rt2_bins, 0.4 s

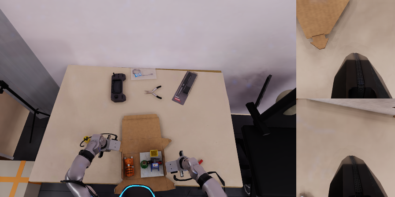R 253 -180 55, 16 28 -95, 94 26 24, 0. L 303 190 50, -5 -18 -98, -100 5 4, 0. Camera 67 -23 1098, 48 1 -87, 5 -100 2

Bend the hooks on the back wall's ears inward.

0 145 129 128 141 131 74 255 140 128 115 131 126 147 255
